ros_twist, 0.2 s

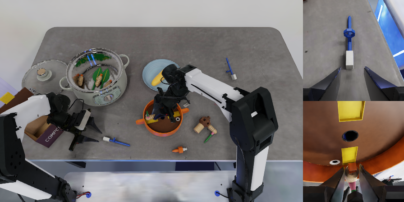R 292 -11 68, -29 54 -79, -95 -25 18, 18. L 216 217 41, -18 -65 -74, -97 25 2, 32. Camera -3 3 739, 47 0 -88, -2 -100 0

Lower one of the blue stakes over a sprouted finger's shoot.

right_twist: {linear: {x: 0.001, y: -0.002, z: -0.022}, angular: {x: -0.01, y: -0.01, z: 0.01}}
right_gripper: {position: 0.000}
left_twist: {linear: {x: -0.003, y: -0.025, z: -0.025}, angular: {x: 0.00, y: 0.00, z: 0.00}}
left_gripper: {position: 0.034}
